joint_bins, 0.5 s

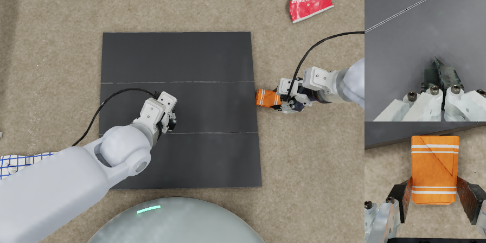R joints -36 48 -20 52 -6 -3 -48, 451 -356 24, 15 28 -95, 95 -29 6, 51. L joints 32 -69 52 -69 -58 20 -21, 456 -35 26, 47 -35 -81, -58 -81 0, 0. Camera 287 -38 732, 17 -3 -99, -9 -100 2

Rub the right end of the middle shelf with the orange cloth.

162 157 122 67 119 151 118 26 128 128 128 128 128 128 128 0
